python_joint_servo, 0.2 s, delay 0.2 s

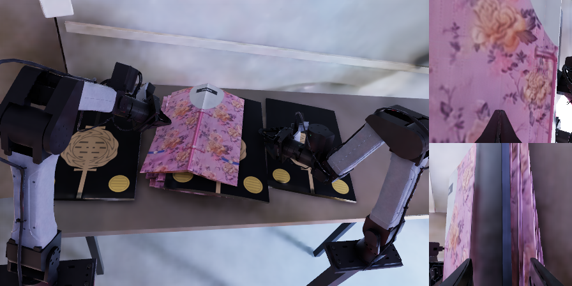R joints 24 110 28 64 -15 73, 378 -187 73, 74 61 -28, -8 -33 -94, 43. L joints -21 112 71 -8 41 -40, 405 125 106, 22 -80 -56, -7 -59 81, 0. Camera -256 190 755, 65 -22 -73, -14 -97 17
right.servo_j([0.411, 1.911, 0.494, 1.122, -0.259, 1.282])
right.gripper.move(0.043)
left.servo_j([-0.368, 1.957, 1.243, -0.131, 0.723, -0.700])
left.gripper.move(0.000)

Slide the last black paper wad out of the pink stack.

right.servo_j([0.459, 1.906, 0.493, 1.125, -0.205, 1.313])
right.gripper.move(0.044)
